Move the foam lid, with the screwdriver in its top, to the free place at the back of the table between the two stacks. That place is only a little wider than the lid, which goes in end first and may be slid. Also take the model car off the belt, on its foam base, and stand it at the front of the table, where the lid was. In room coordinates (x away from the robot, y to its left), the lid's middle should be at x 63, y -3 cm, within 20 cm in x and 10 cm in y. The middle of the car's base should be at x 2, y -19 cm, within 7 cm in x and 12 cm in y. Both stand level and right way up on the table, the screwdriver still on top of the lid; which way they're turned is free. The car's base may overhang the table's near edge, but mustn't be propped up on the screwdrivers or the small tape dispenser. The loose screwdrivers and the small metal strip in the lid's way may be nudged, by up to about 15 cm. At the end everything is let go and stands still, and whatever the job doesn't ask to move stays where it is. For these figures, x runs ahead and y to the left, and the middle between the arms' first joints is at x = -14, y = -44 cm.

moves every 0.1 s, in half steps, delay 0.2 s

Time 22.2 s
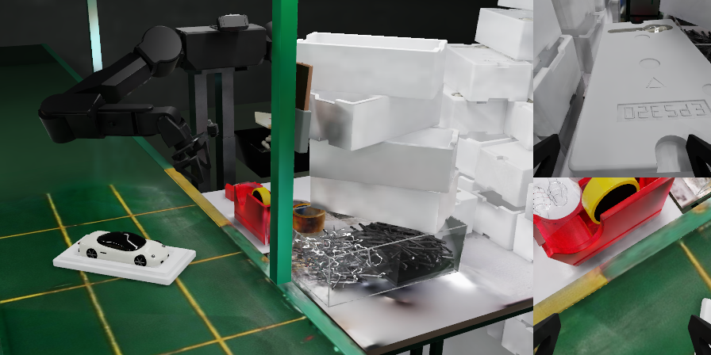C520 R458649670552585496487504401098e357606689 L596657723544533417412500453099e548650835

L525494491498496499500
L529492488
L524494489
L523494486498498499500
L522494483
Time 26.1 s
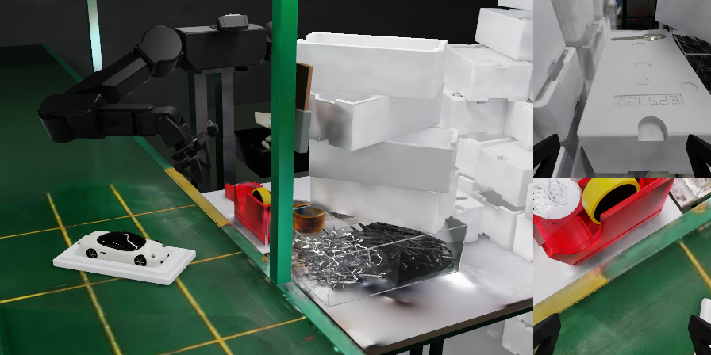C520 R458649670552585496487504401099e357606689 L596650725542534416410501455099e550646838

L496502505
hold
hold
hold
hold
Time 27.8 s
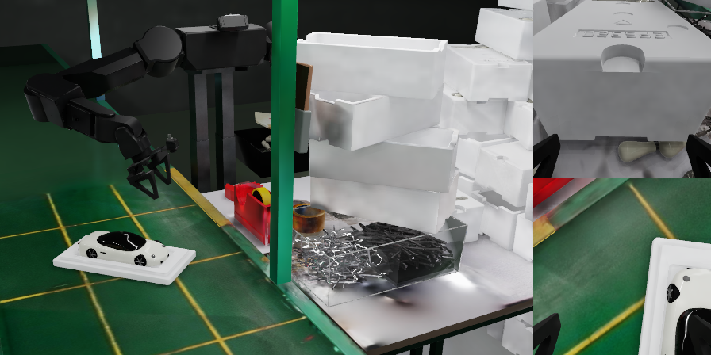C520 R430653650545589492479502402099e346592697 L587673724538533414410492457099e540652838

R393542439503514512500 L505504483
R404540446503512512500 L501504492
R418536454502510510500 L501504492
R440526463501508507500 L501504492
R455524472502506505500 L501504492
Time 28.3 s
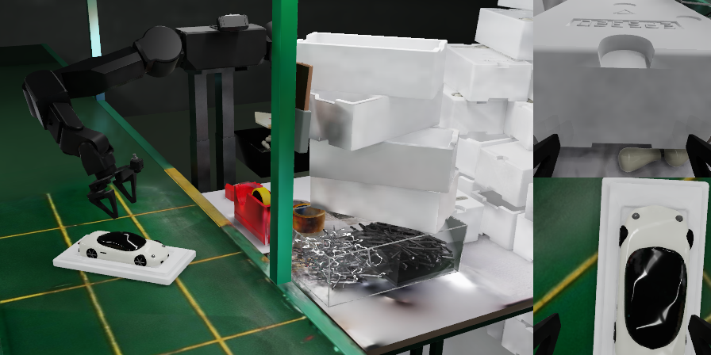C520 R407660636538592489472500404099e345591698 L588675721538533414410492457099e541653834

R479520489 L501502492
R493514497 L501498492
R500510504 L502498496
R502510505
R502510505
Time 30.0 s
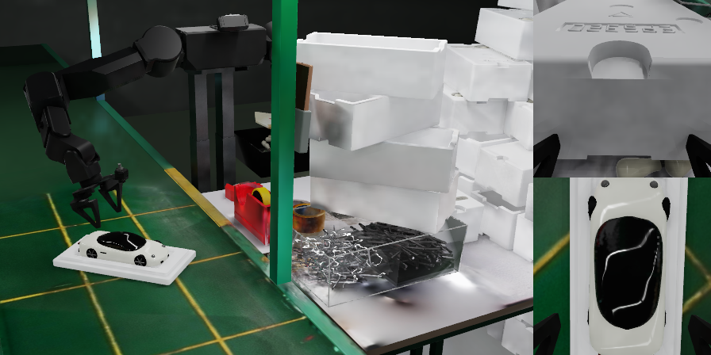C520 R400664631536593488469500405099e346591697 L589675718538532413410492457099e542654832

L507502488
L507500488
L509500489
L509500489
L510500487
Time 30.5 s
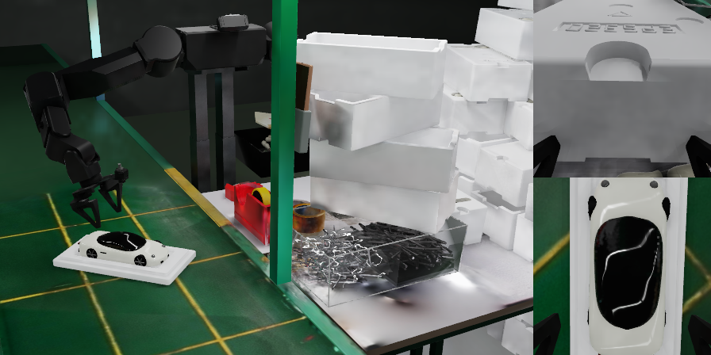C520 R400664631536593488469500405099e346591697 L590675714538532413410492457099e544656828

L509498489
L511498489
L511500489
L512500488
L511498489
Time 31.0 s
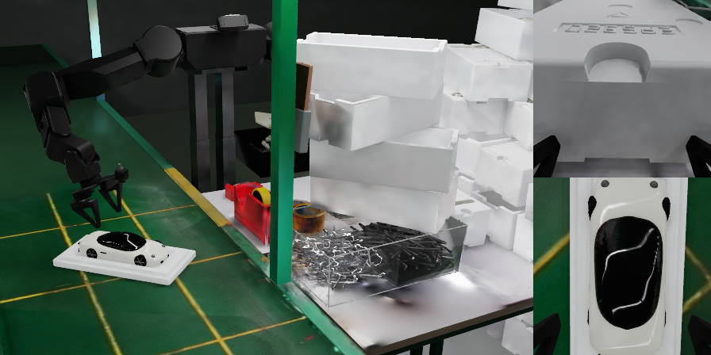C520 R400664631536593488469500405099e346591697 L592675711538532413410492457099e545657825

L511498489
L513498490
L514498488
L513498490
L511500489
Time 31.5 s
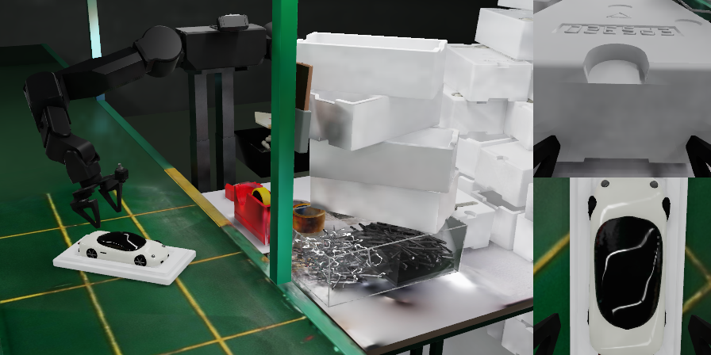C520 R400664631536593488469500405099e346591697 L593675708538532413410492457099e547657822

L511500489
L512498488
L513498490
L513498490
L513500490
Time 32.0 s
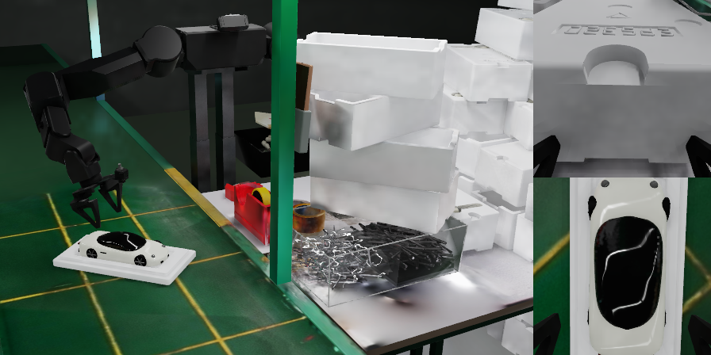C520 R400664631536593488469500405099e346591697 L595675705538532413410492457099e548658819

L512498488
L512498488
L511498489
L511500489
L513500490
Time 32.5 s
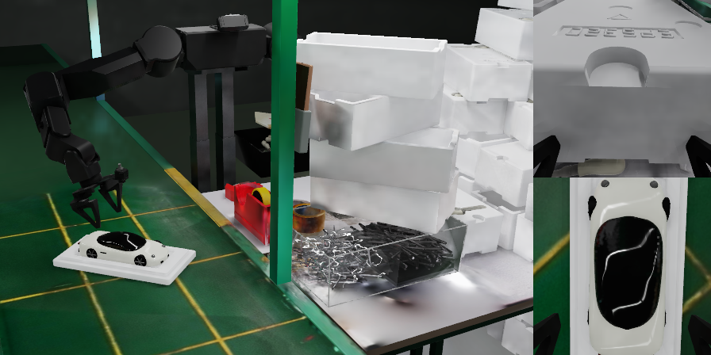C520 R400664631536593488469500405099e346591697 L596675702538532413410492457099e550658816

L513498490
L511498496
L506498501
L506498502
L506498502
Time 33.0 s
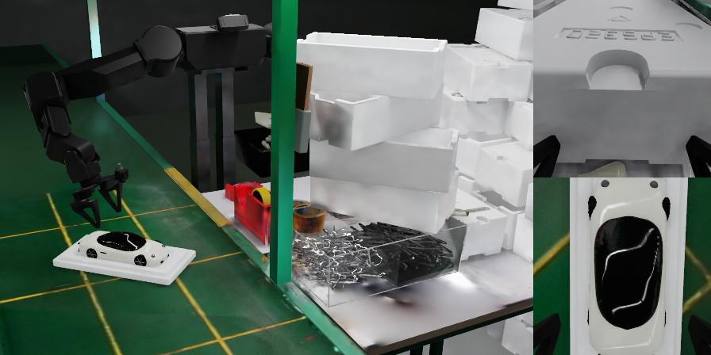C520 R400664631536593488469500405099e346591697 L598675699538532413410492457099e551659813

hold
hold
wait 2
L502500494
L505500489
L506500485
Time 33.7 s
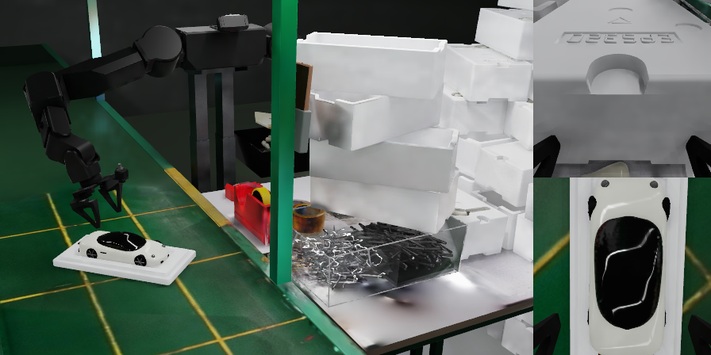C520 R400664631536593488469500405099e346591697 L599675699538533414410492457099e552658813

L507500488
L507502488
L507500488
L506498485
L506500487
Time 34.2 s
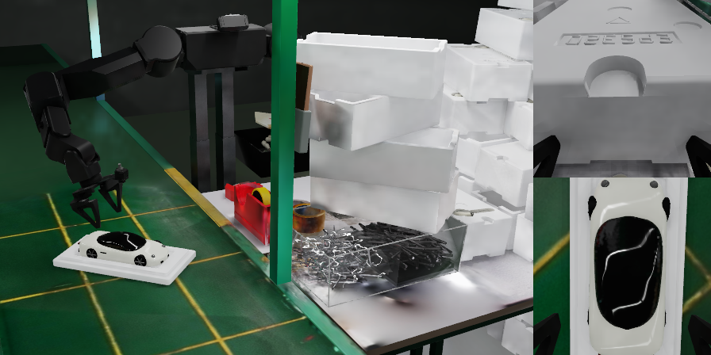C520 R400664631536593488469500405099e346591697 L600675696539533414410492457099e553658810

L506500487
L506500487
L506500485
L506500487
L506500487
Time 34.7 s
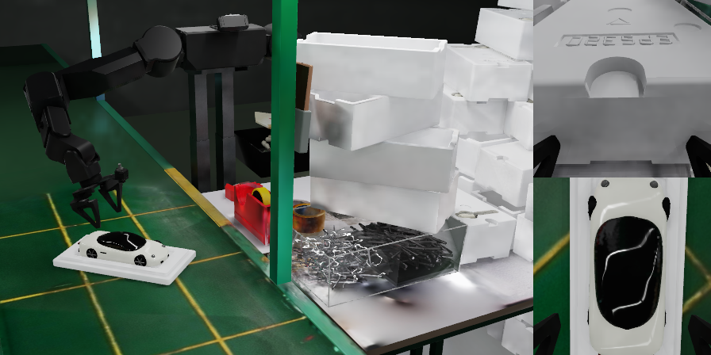C520 R400664631536593488469500405099e346591697 L602675693539533414410492457099e555658807

L506502487
L506500485
L506500487
L506500487
L506502485
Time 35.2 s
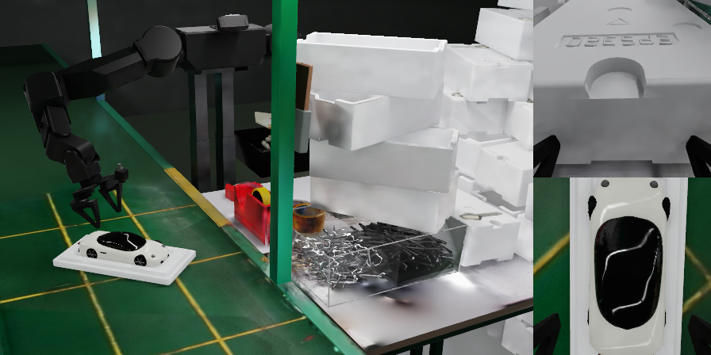C520 R400664631536593488469500405099e346591697 L603675691539533414410493457099e556658804

L506500485
L506500487497502501500
L506500487
L507502488
L506498485
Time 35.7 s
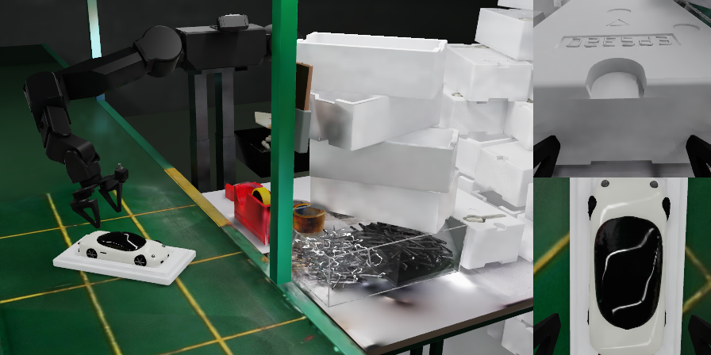C520 R400664631536593488469500405099e346591697 L605675687538532413410493458099e557658801

L504498485
L506500487
L506500485
L506500485
L504500486
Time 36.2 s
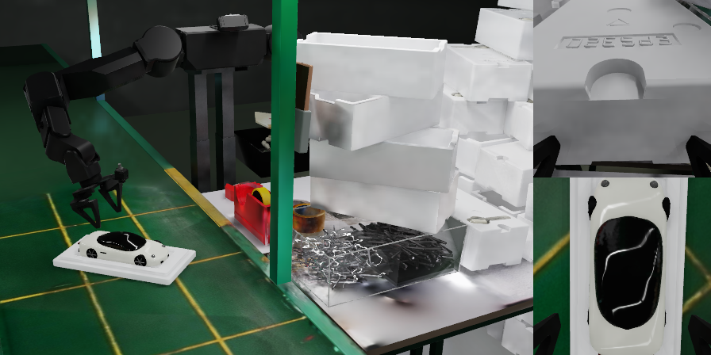C520 R400664631536593488469500405099e346591697 L607676684538533413410492458099e559657798

L504500486
L504502486
L504500485
L504500485
L500500489
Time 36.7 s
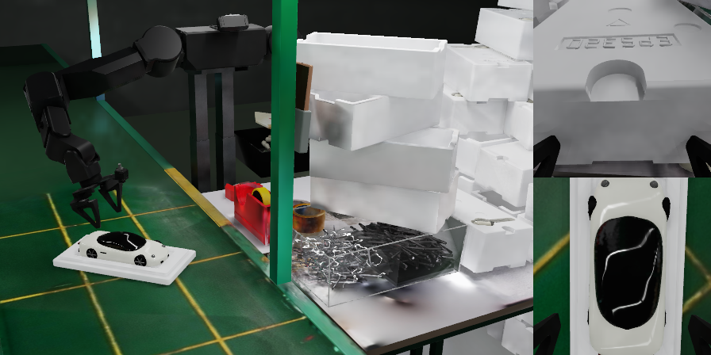C520 R400664631536593488469500405099e346591697 L608676681538533413410492458099e560657795

L498500495
L496502498
L496502498
L496502498
L496502498
L496502498
L496502498
hold
L501502494
L503500488
L504500485
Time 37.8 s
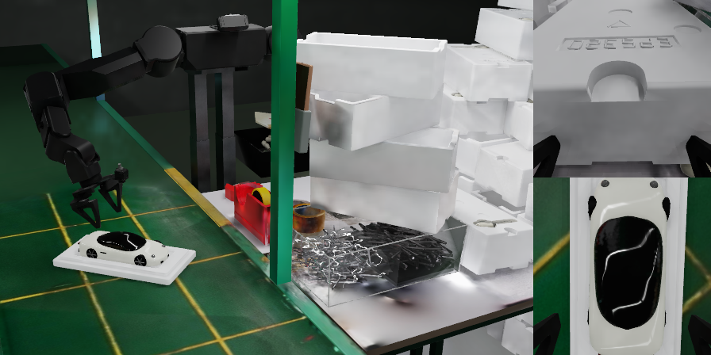C520 R400664631536593488469500405099e346591697 L609676680538532413410492458099e561656793

L504496486
L504500486
L504502485500502500500
L503500482
L506500487
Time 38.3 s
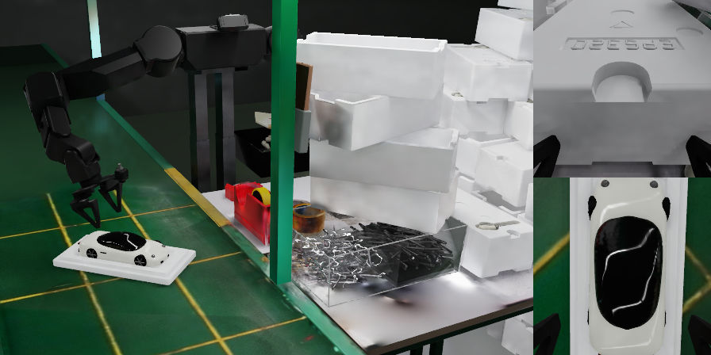C520 R400664631536593488469500405099e346591697 L611676677538532413410492458099e562656790

L505500489
L506500487
L507498483
L504498485
L501498492
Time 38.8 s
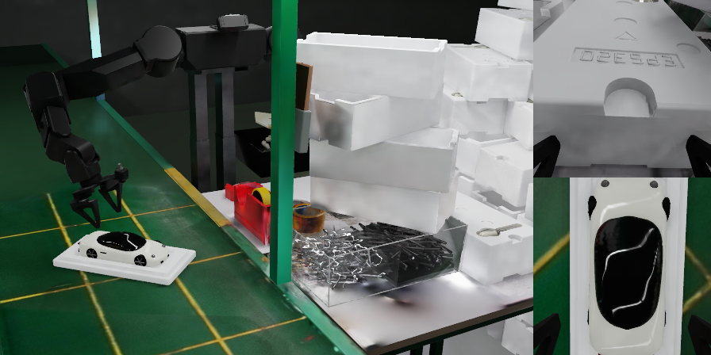C520 R400664631536593488469500405099e346591697 L612676675537532413409492458099e563655787

L497500497
L496500498
L496502498
L496502498
L496502498
L496502498
L496502498
L496502498
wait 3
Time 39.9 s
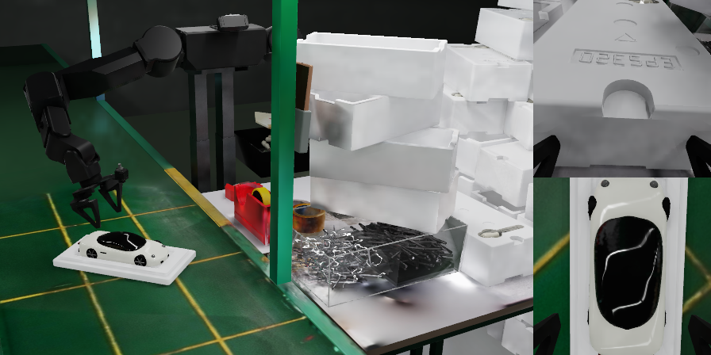C520 R400664631536593488469500405099e346591697 L613675673537532413409492458099e564655786

hold
R503514497 L479494524
R507530494500502500500 L459490550
R512548492 L440478585
R514564493502504501500 L438472610
R511570496504504502500 L444448620495500502500
R512566497 L451428618490500502500
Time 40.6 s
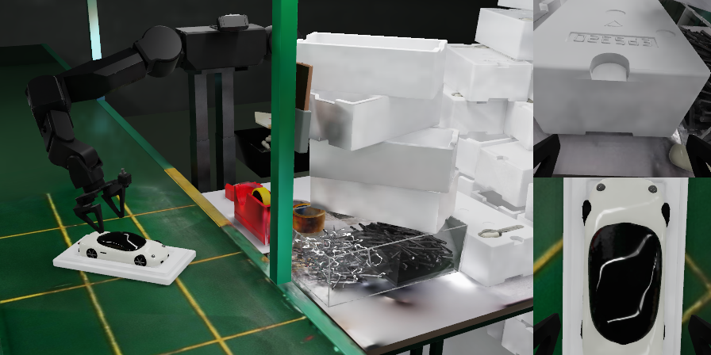C520 R402668630536592487469498405099e348594695 L604675683537534414409493459099e558657797

R511556496 L460414618489496500500
R509550499 L465410618491496501500
R504540500 L465400613489498500500
R502532501 L468396610490498498500
R499522502 L472394601492498499500
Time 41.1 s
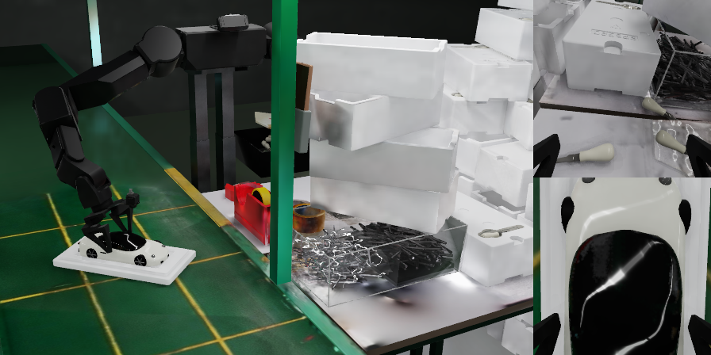C520 R406680628536592487469499405099e353601691 L592661710536531412411485458099e547656824

R495514502 L473394593492498499500
R494512504 L479404574493500497500
R494512504 L484416563
R494512504 L491448535e491482527
R494512504 L497472516e495494511
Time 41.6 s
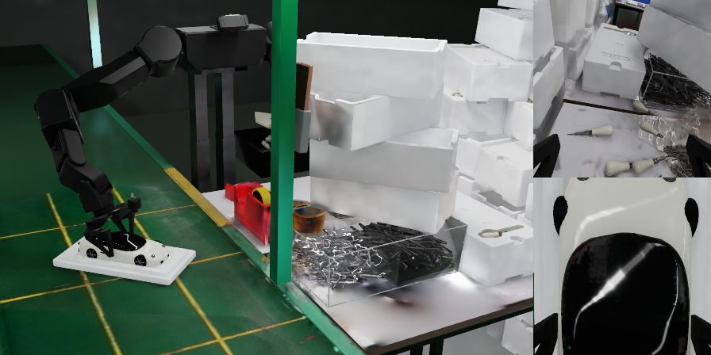C520 R407682628536592487468499405099e354603691 L585641731537527411412479457099e538649842

R497508503 L500490504
R499504502 L500494504
L500494504
L500494504
L501494503
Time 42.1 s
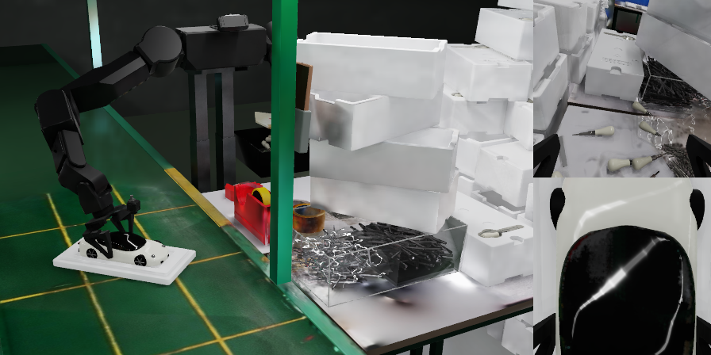C520 R406683628535593488468500405099e354603691 L584637734537526411412481457099e537647845

L499496502
hold
hold
hold
hold
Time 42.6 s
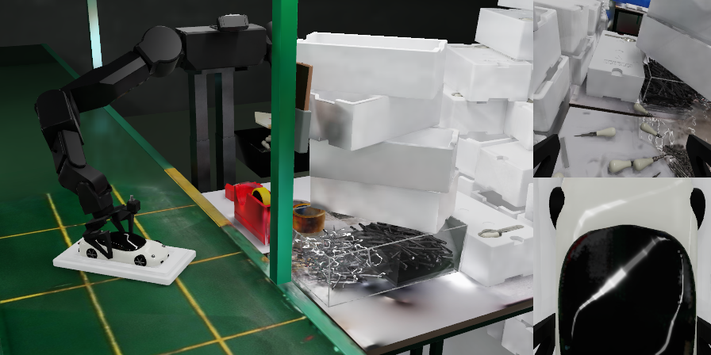C520 R406683628535593488468500405099e354603691 L585636735538526411412481457099e537647845

hold
R502500501500500500469
R502500501500500500469
R500500500500500500481
R502500501500500500484
R502500501500500500484
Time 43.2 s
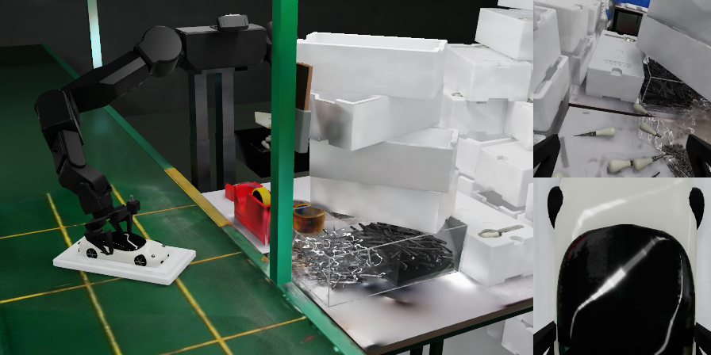C520 R406683628535593487467500405084e354603691 L585636735538526411412481457099e537647845

R502500501500500500484
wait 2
R502482501
R502464501
R500434504
R498402504
R506374518493494497490
R520354528490490493490
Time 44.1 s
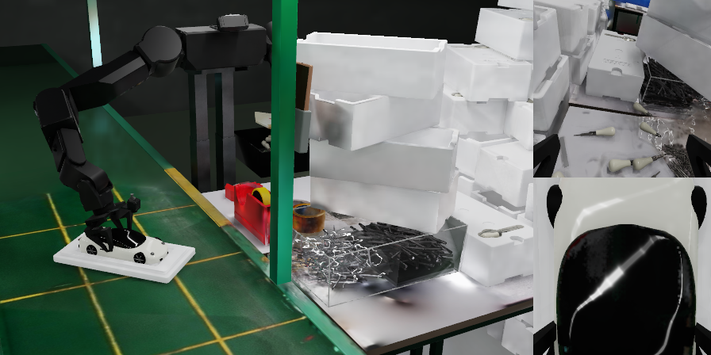C520 R405681632532594492466503406084e352601692 L585636735538526411412481457099e537647845

R541356552487484490490
R551368568486480492490
R570396585490474493490
R588420590492470492490
R608438588495470491490
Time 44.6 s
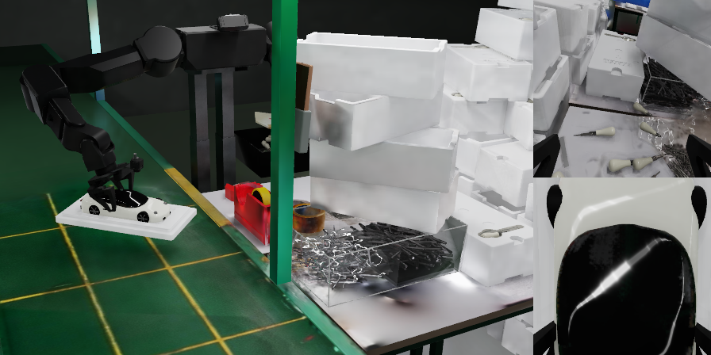C520 R407659645532594493472502404084e344587700 L585636735538526411412481457099e537647845

R612446583494472493490
R620450575493472491490
R627454578494472489490
R625458580493472491490
R620460580493472491490
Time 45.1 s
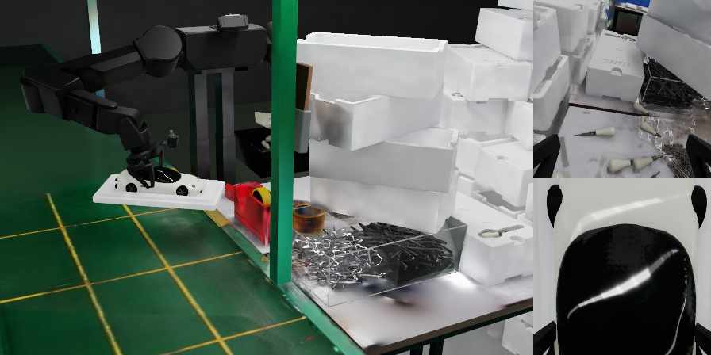C520 R428652665533595499490503401084e345589698 L585636735538526411412481457099e537647845

R621462578493472491490
R617462578493472491490e575542432
R615464582493472491490e586534430
R605466584492472492490
R602472592495474491490
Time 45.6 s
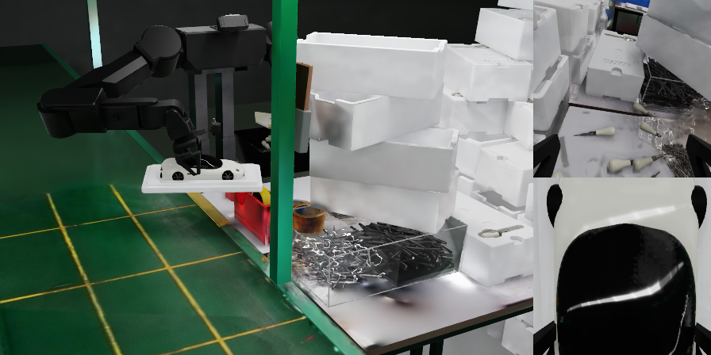C520 R452650682534594506505504400084e358601686 L585636735538526411412481457099e537647845

R601474595495474491490e621524436
R597474598494474489490e632508437
R591474593491474492490
R586480600495476491490
R589482603498476490490e659504468
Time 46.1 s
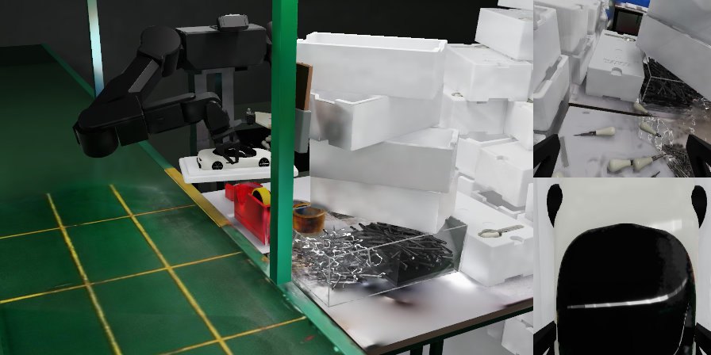C520 R478649704532594510522503402084e390612671 L585636735538526411412481457099e537647845

R585486602499478493490e663486476
R579488595493476495490
R584490593497480492490
R586498589498484495490e655482519
R587506585498486495490e652468526
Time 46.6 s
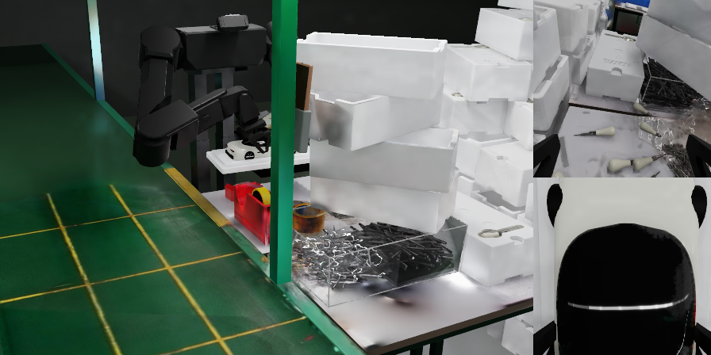C520 R498650729532594515537502407084e428617668 L585636735538526411412481457099e537647845

R585506582494482498490
R586516578497488497490
R585530580499492497490e613486557
R571556567499494497490e587496555
R539536532496496498490e540508533 Le498502499
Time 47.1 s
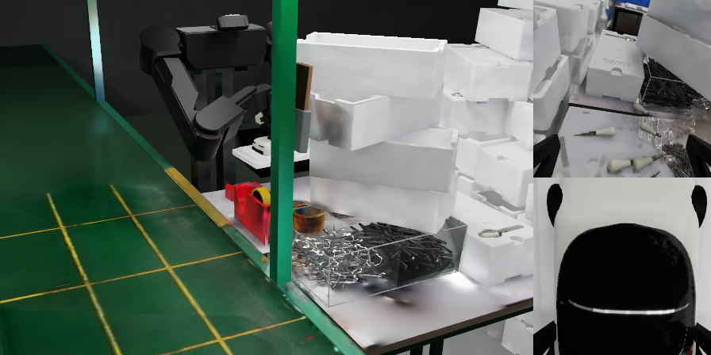C520 R517654752531593519548501412084e461616677 L585636735538526411412481457099e537647845

R537540520497500497490
R529552519
R522566514
R510548502
R509534495
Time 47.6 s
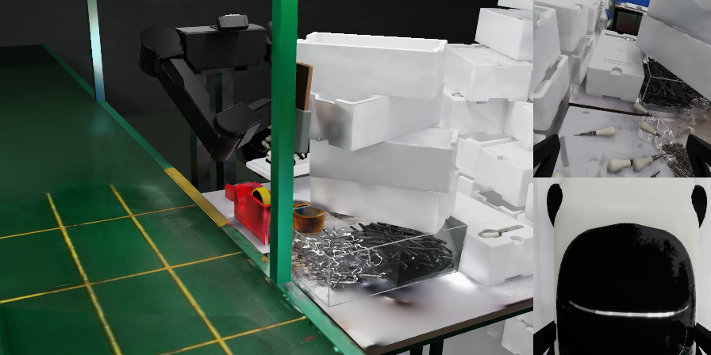C520 R526667761531593518551500414084e471620686 L585636735538526411412481457099e537647845

R509512493
R507498494
R508488497
R508486497
R508486497
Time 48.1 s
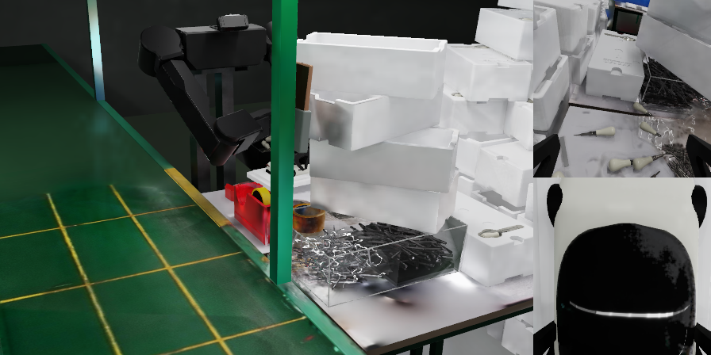C520 R526677762530594518550500414084e471624689 L585636735538526411412481457099e537647845

R508486497
R507486499
R506488501
R504490502
R501494503
R499494502
R499494502
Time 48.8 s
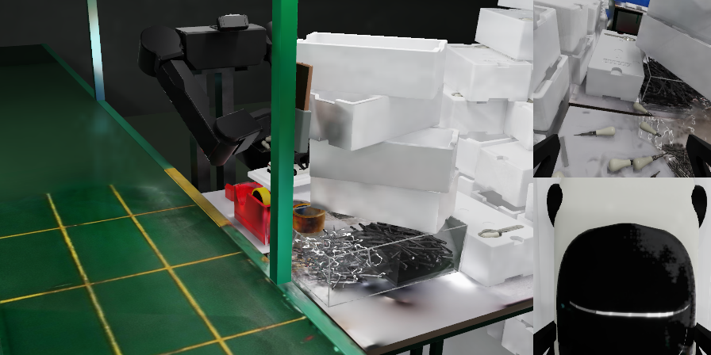C520 R527676762531593518550500413084e471624689 L585636735538526411412481457099e537647845

R500496500
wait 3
R501512498
R501526498
R499536497
R495548496498502506490e482536512
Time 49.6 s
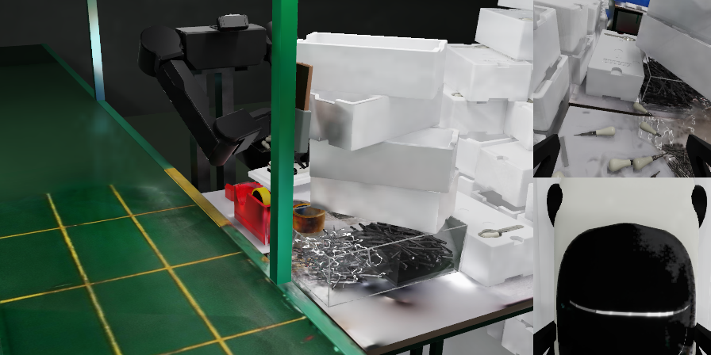C520 R527675762532593519551500414084e470624688 L585636735538526411412481457099e537647845

R495546496498504506490e478542515
R496540500501506507490
R502526496
R503520497
R501518498501502503517e490520509
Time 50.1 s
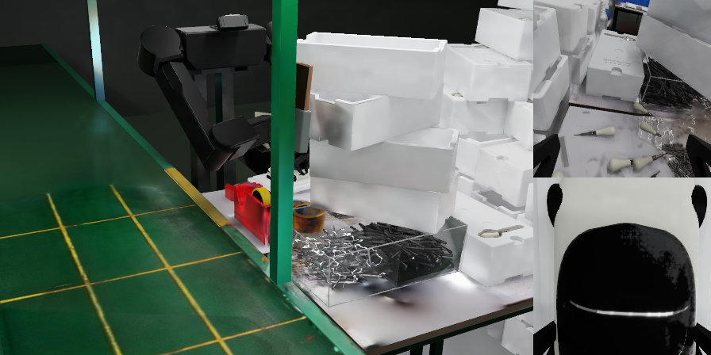C520 R527681762532593519551500414084e467629690 L585636735538526411412481457099e537647845

R501516498501502503517e490518509
R498516499500504504514
R490526498497502507500
R488526497499502508500
R488526497499502508500
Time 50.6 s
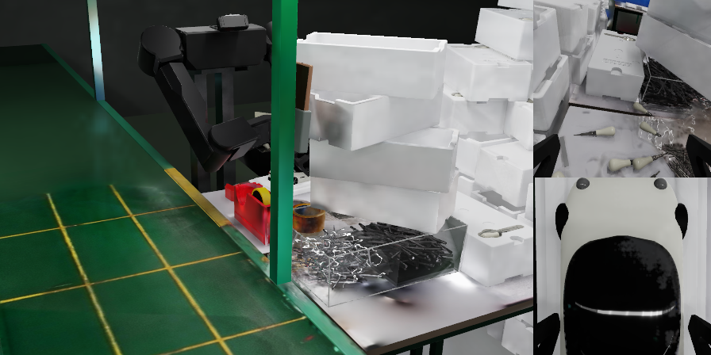C520 R529680762535592520551499414099e467630690 L585636735538526411412481457099e537647845

R492522499499502506500
R492504494498502506500
R490488493
R485458496
R480436496
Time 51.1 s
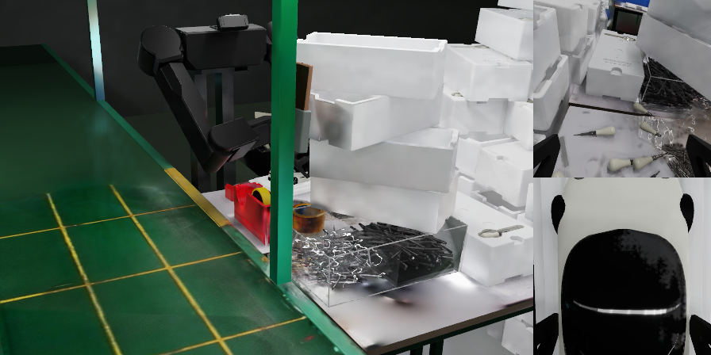C520 R528681762533593519550500414099e466631691 L585636735538526411412481457099e537647845

R473418486502496494500
R468414478
R461424468
R462434466
R467452466e478448456
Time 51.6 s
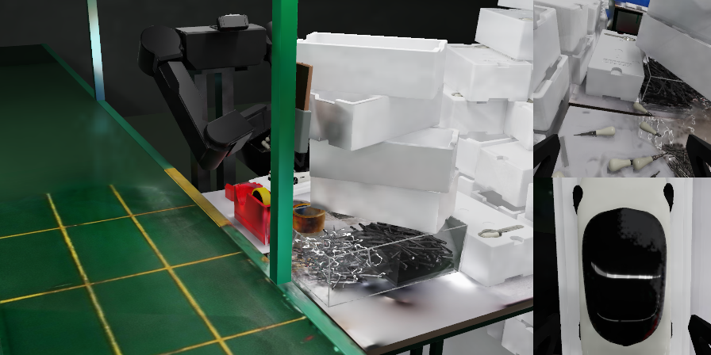C520 R521669758531593518550500413099e464626685 L585636735538526411412481457099e537647845

R471462470e485444459
R483474480
R486488496
R491494505
R493494506
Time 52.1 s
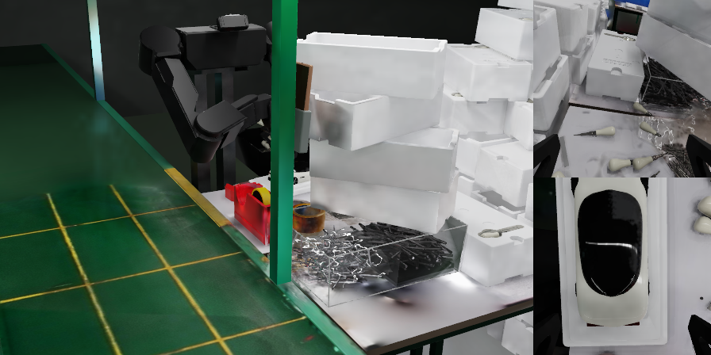C520 R516661751532593518550500413099e459617677 L585636735538526411412481457099e537647845

R493494506
R493494506
R495496502
hold
hold
hold
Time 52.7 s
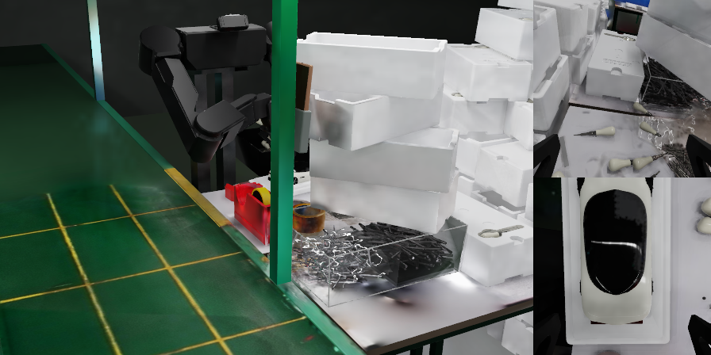C520 R515660752532593519551500414099e459617677 L585636735538526411412481457099e537647845

hold
hold
hold
hold
hold
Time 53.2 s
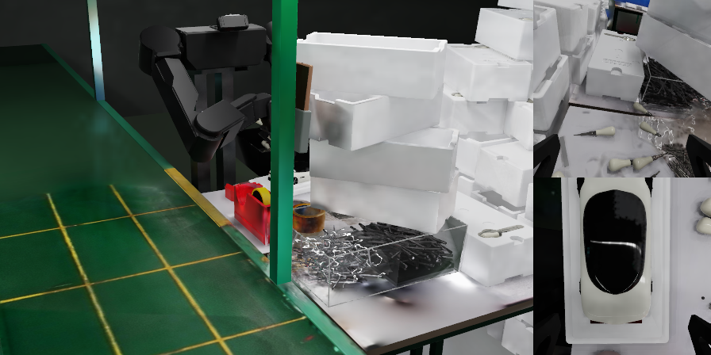C520 R515660752532593519551500414099e459617677 L585636735538526411412481457099e537647845

hold
hold
hold
hold
hold
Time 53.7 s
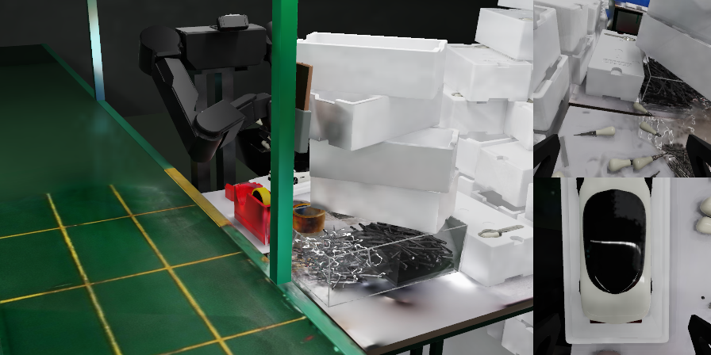C520 R515660751532593519551500414099e459617677 L585636735538526411412481457099e537647845

hold
hold
hold
hold
hold
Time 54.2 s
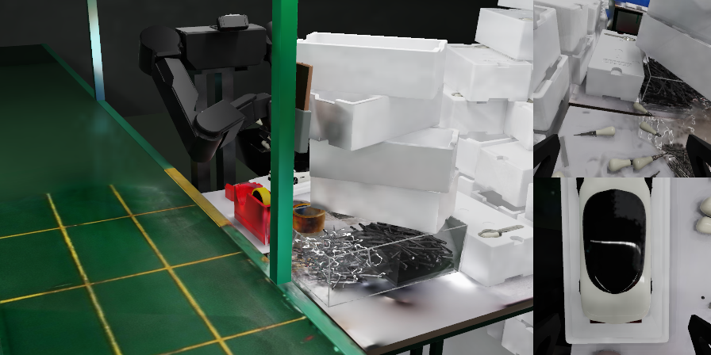C520 R515660751532593519551500414099e459617677 L585636735538526411412481457099e537647845

done
